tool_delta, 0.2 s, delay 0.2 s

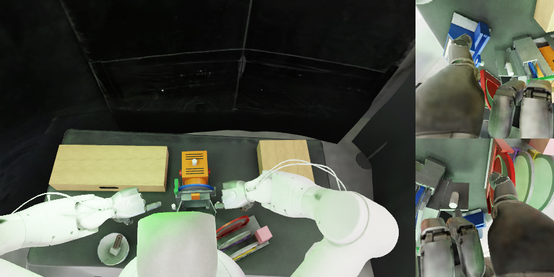R 109 1050 303, 4 98 17, 98 0 -21, 69, tips -57 -56 200, -56 -139 200, -26 -78 97, -6 -80 91, 13 -86 80. L -211 1029 276, 4 97 23, 82 -17 55, 93, tips -60 47 196, -61 156 195, -25 78 97, -4 81 92, 15 85 82. Camera 1220, 2 88 48, 100 -2 0

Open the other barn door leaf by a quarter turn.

R512535480500500500502t500500500i500500500 L500500499500500500502t500500500i500500500m500500500
